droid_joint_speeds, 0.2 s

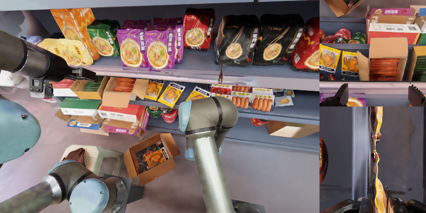R joints 108 -17 116 -280 -105 91, 547 -60 559, 100 5 0, 0 0 100, 18. L joints 73 -128 113 -105 -82 -14, 372 374 978, 50 1 -86, 0 100 1, 87. Camera 85 11 1308, 51 17 -85, 17 -98 -9

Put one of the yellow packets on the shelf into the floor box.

[0.00, 0.00, 0.00, 0.01, 0.00, 0.00, 0.82, 0.00, 0.00, 0.00, 0.00, 0.00, 0.00, 0.01]
